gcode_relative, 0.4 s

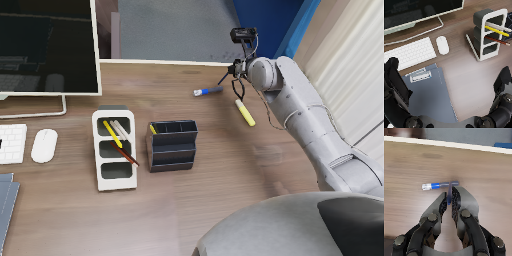R 700 -181 181, 77 6 -63, 9 -100 1, 6. L 354 448 365, 76 -32 -56, -36 -93 3, 121. Camera 20 205 835, 55 -25 -80, -18 -97 18

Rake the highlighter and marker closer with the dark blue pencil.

T1 G91 G1 X29.5 Y2.7 Z-29.9 A-0.2 B0.2 C0.6 S0.0
